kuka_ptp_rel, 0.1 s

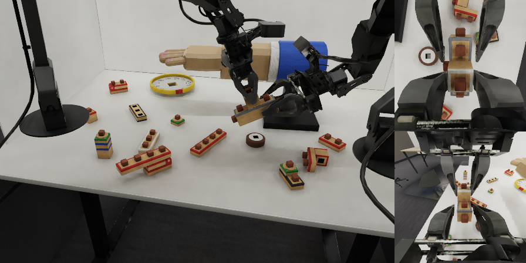R joints 1 14 51 69 72 -152, 213 -100 155, -22 89 -41, 97 23 -3, 46. L joints -54 3 28 -19 39 34, 204 -55 185, 5 -40 -92, -97 -23 5, 31. Camera -451 -73 476, 84 17 -52, 20 -98 0

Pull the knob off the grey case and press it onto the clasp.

R: PTP_REL {A1 -0.05, A2 0.11, A3 -0.08, A4 -0.03, A5 0.00, A6 -0.01}
R: GRIP(45.9)
L: GRIP(0.0)
